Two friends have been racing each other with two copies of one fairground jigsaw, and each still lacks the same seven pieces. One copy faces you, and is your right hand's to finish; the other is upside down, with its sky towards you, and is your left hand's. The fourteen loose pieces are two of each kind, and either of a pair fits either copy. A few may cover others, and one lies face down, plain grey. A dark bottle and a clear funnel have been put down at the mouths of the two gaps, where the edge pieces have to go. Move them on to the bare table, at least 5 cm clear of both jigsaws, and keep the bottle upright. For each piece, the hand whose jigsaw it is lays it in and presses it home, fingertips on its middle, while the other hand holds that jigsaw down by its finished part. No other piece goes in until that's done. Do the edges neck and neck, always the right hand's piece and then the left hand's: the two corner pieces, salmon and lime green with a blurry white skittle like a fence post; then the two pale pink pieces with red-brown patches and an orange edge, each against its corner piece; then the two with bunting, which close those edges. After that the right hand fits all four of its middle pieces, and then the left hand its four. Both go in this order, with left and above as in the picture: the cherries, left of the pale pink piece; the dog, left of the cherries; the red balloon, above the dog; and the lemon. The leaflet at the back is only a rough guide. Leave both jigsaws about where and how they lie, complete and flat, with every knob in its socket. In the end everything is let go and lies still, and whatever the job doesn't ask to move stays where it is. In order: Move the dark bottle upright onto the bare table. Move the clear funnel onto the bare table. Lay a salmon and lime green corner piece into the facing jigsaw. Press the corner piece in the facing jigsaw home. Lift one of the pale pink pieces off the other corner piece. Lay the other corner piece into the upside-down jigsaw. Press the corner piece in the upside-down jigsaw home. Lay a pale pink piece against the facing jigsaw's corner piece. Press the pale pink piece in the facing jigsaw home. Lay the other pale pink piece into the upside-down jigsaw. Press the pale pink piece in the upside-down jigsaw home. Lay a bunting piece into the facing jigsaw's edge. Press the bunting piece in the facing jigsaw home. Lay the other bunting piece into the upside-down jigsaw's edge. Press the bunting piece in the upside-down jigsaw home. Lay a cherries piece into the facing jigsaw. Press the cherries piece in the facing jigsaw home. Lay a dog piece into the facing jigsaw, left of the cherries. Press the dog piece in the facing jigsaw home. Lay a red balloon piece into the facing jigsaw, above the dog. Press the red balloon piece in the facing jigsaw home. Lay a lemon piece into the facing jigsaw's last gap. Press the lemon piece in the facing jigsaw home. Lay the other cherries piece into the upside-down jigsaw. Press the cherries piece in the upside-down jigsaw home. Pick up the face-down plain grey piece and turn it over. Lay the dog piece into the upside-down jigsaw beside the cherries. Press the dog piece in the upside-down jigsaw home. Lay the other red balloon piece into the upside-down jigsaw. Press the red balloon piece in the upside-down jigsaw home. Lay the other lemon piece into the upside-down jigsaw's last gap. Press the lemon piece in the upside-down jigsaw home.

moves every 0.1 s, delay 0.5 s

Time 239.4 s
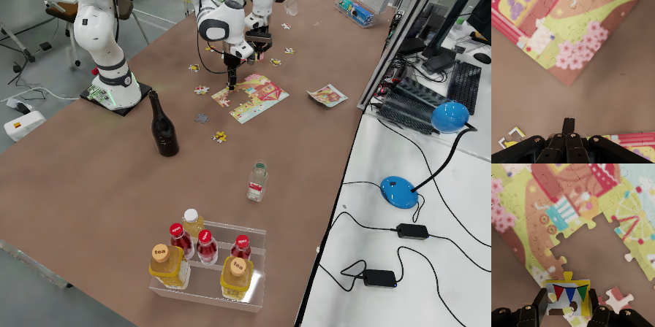C556 R496710498499600498505498400051e417559486 L530707552504600498401504510000e513579654

R497510470503538497490 L500513493502497504500
R497515482503526498490 L499508497502498504500
R497518491502515498490 L499504498502498503500
R498517497502508499490 L498503499501499503500
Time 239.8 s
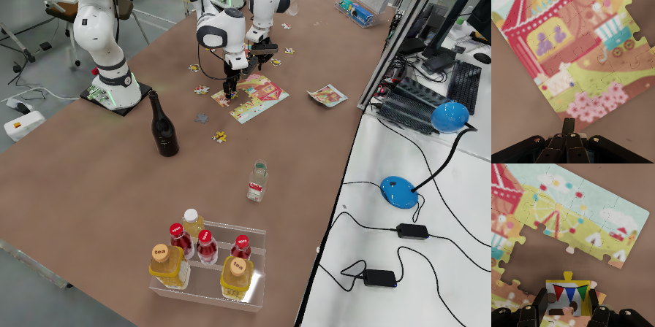C556 R497710484498600498456498410051e417559483 L531711536504600499401504484000e512593644

R499515500501504499490 L498504500501499503500
R500511501502503498490 L497504501502499503500
R501508502502502498490 L498505501501499503500
R502506503502502498490 L498504500501499503500
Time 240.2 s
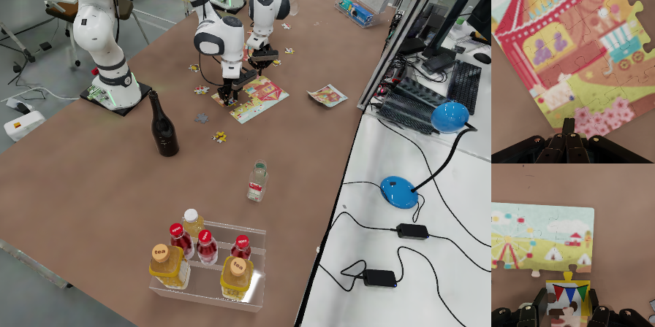C556 R496712474499600499428499430051e418559481 L531716533504600499402504481000e512599641

R501505503 L498503500501499503500
R502505503 L498502499501499503500
R502504503 L498502499501499503500
R502503503 L498502499501499503500
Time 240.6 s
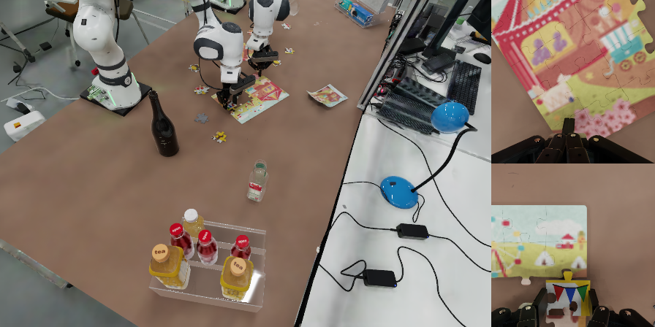C556 R496716473499600499426498433051e421561482 L531717533504600500402504481000e512600641

R502503503 L498502500501499503500
R502502502 L498502500501499503500
R501501501 L499502500501499503500
L499502500501499503500
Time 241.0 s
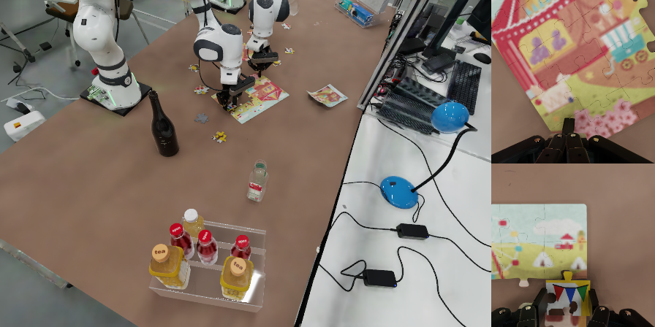C556 R496718473499600499425498434051e423562482 L531718533504600500402504481000e512601641

L499502500501499503500
L498502500501499503500
L498502501501499503500
L498503501501499503500
